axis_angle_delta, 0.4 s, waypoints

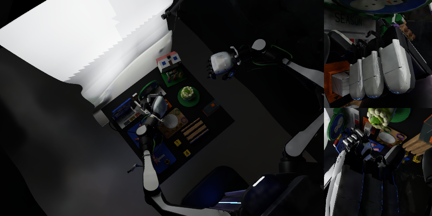R 407 -290 161, -43 44 -79, -71 -70 0, 23, tips 40 96 67, 43 47 72, 23 74 5, 38 72 -9, 49 71 -26. L 580 18 21, 36 2 -93, 10 -99 2, 0, tips 35 -85 69, 34 -58 70, 17 -76 7, 31 -76 -4, 42 -79 -24. Camera 215 248 1392, 21 -19 -96, -68 -74 0

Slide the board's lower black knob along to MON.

right position: 0.0 0.0 0.0; rotation: 0.18 -0.15 0.97 0.1; gripper: 2.8; thumb: 0.0 -0.1 0.0; index: 0.0 0.0 0.0
left position: 0.6 5.2 -0.2; rotation: 0.57 0.16 0.81 2.0
